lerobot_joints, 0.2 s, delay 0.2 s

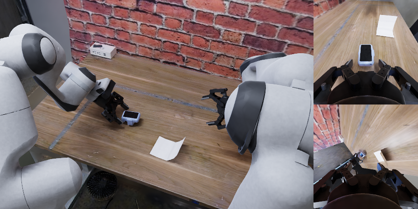R joints -21 11 23 -129 66 124 -54, 541 -81 213, 10 81 -58, -56 -43 -70, 85. L joints 41 37 -25 -118 -43 133 91, 557 281 38, 11 -70 -71, -99 -16 0, 85. Camera -221 -169 981, 67 25 -70, 35 -94 0
{"right_j1.pos": -21.2, "right_j2.pos": 10.7, "right_j3.pos": 23.0, "right_j4.pos": -128.8, "right_j5.pos": 66.4, "right_j6.pos": 124.0, "right_j7.pos": -53.8, "right_grip.pos": 100, "left_j1.pos": 40.6, "left_j2.pos": 36.6, "left_j3.pos": -24.6, "left_j4.pos": -117.7, "left_j5.pos": -43.1, "left_j6.pos": 133.5, "left_j7.pos": 90.6, "left_grip.pos": 100}

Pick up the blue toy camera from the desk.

{"right_j1.pos": -21.2, "right_j2.pos": 10.7, "right_j3.pos": 23.0, "right_j4.pos": -128.8, "right_j5.pos": 66.4, "right_j6.pos": 124.0, "right_j7.pos": -53.8, "right_grip.pos": 100, "left_j1.pos": 40.6, "left_j2.pos": 36.4, "left_j3.pos": -24.6, "left_j4.pos": -118.0, "left_j5.pos": -43.3, "left_j6.pos": 133.4, "left_j7.pos": 90.7, "left_grip.pos": 49}
